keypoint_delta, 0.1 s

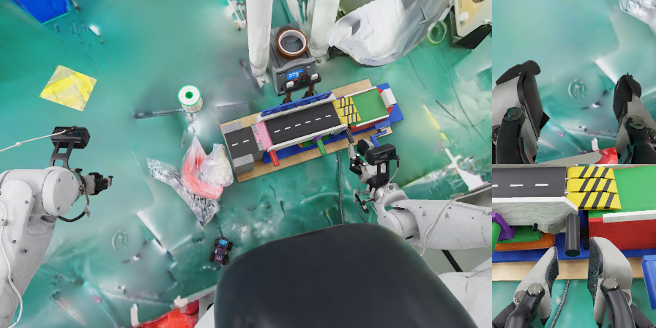R 312 943 268, -35 25 90, 94 12 33, 26. L -361 808 141, -4 97 25, 100 4 -1, 59. Camera 1044, 0 98 22, 100 0 0

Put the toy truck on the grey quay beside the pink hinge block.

R507496482495501497504502500 L526510496495502486504502490
